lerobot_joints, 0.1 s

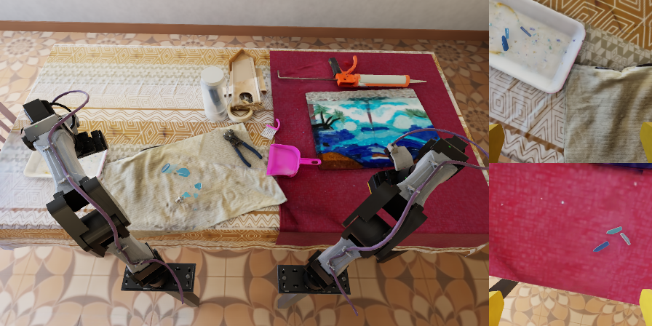R joints -49 96 84 -72 -15 -61, 243 -448 167, 26 9 -96, 22 -98 -3, 93. L joints 39 95 88 -57 7 12, 321 461 200, 40 17 -90, 42 -91 1, 93. Camera -148 -16 955, 50 0 -87, 1 -100 1
{"right_j1.pos": -49.2, "right_j2.pos": 96.1, "right_j3.pos": 84.3, "right_j4.pos": -72.4, "right_j5.pos": -14.8, "right_j6.pos": -60.8, "right_grip.pos": 100, "left_j1.pos": 38.7, "left_j2.pos": 95.2, "left_j3.pos": 87.5, "left_j4.pos": -57.4, "left_j5.pos": 6.5, "left_j6.pos": 12.4, "left_grip.pos": 100}

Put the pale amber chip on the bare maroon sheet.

{"right_j1.pos": -53.8, "right_j2.pos": 104.6, "right_j3.pos": 87.3, "right_j4.pos": -69.2, "right_j5.pos": -14.6, "right_j6.pos": -72.9, "right_grip.pos": 100, "left_j1.pos": 43.0, "left_j2.pos": 107.7, "left_j3.pos": 94.3, "left_j4.pos": -49.1, "left_j5.pos": 2.6, "left_j6.pos": 5.1, "left_grip.pos": 100}
